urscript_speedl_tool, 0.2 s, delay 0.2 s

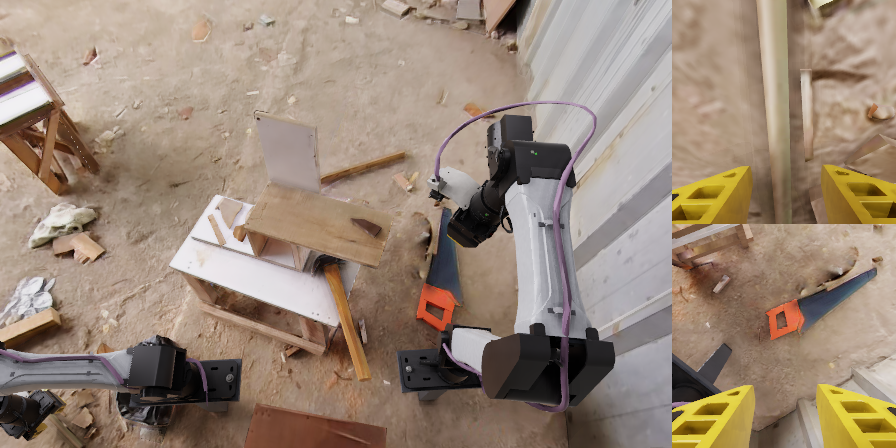R 235 622 386, -9 97 23, 62 -13 77, 35. L -708 1098 124, 2 100 -1, 56 -1 83, 39. Camera 1132, 0 85 53, 100 0 0

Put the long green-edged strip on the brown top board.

speedl(in_tool([0.000, 0.000, 0.000, 0.00, 0.00, 0.00]), a=5) # right
rq_move(161) # right
speedl(in_tool([-0.001, 0.000, 0.003, 0.00, -0.02, -0.01]), a=5) # left
rq_move(154) # left
